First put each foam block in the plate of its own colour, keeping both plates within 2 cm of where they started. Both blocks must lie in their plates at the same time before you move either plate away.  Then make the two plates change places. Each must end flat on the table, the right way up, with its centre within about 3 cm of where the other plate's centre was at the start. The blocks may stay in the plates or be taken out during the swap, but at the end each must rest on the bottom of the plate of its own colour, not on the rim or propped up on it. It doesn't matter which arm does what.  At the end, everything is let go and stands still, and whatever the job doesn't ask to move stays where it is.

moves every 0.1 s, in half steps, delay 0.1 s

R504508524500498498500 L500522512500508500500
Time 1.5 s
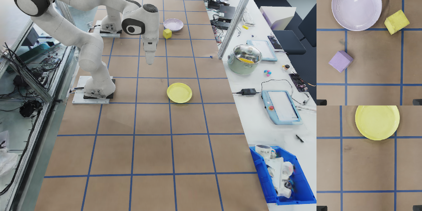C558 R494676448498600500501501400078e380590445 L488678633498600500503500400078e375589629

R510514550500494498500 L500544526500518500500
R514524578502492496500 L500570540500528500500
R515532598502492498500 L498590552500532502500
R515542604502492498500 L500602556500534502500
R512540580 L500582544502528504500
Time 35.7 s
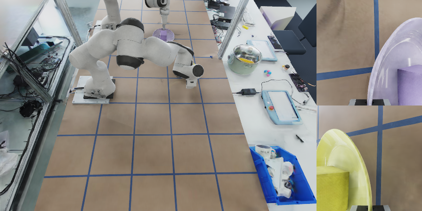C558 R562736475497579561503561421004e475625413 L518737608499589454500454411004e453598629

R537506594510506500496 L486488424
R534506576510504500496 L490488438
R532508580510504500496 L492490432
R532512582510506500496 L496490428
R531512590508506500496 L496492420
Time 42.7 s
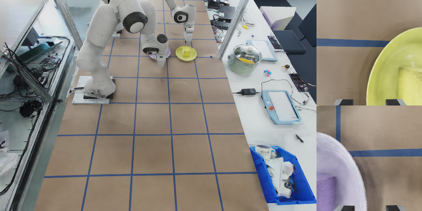C558 R512742520500593538502538407028e470607451 L569742569500596471502471404029e475626608

hold
hold
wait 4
R498506510 L502512496
R496514518 L500520494
R494516520 L502522494
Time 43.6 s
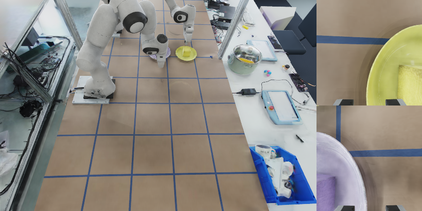C558 R512742520500593538502538407028e470607452 L568742569500596471502471404029e474626608

R494522522 L504528494
R496526520 L506530494
R500528520 L508534494
R504524516 L510532494
R506522516 L512534494
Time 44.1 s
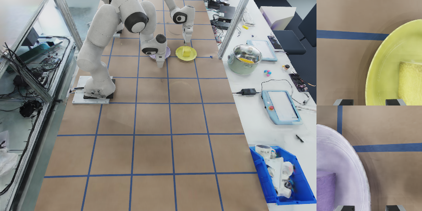C558 R511745522500593538503538407028e472609454 L566744569500596471502471404029e475626607

R506522516 L512536492
R506520514 L514532492
R504520514 L516530492
R504518514 L516530492
R504514512 L518526492
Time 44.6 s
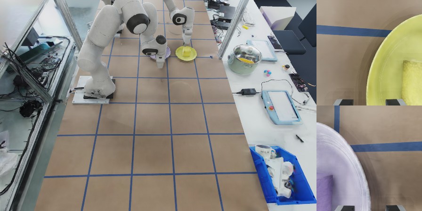C558 R511747523500593538503538407028e473611455 L566746568500596471502471404029e475627607

R504512512 L518524494
R506510510 L518522494
R506508510 L520522494
R504508510 L518522494
R504506508 L518522494
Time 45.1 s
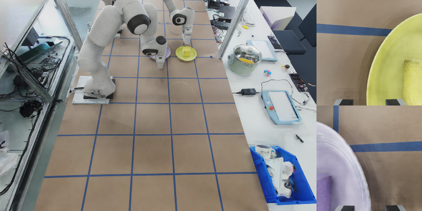C558 R511748523500593538503538407028e474612455 L566746568500596471502471404029e476628607

R502506506 L518520494
R502502504 L516516494
L512508494
L506502496
L502496498
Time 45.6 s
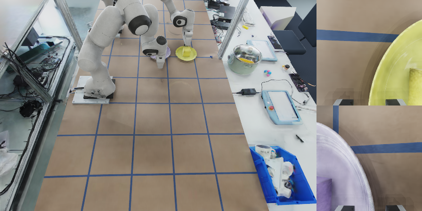C558 R511749524500592538502538408028e475613456 L568749568501596471502471404029e477631607

L498494500
L496494500
L494494500
L494494500
L494494500
L494494500
L494494500
L494496500
R498498498498500500491 L494496502500500502491
R498498498498500500491 L494496502500500502491
R498498498498500500487 L494496502500500502487
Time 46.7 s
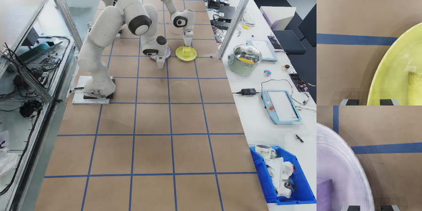C558 R511749525500592538501538408015e475613456 L569749567501596471502471404016e477632606

R498498498498498500488 L494496502500500502488
R500498498498500500491 L494496502500500502492
R500498496498500500495 L494498502500500502493
R500498496500500500495 L494502504500500502495
R500498496500500500495 L496502504500500500495
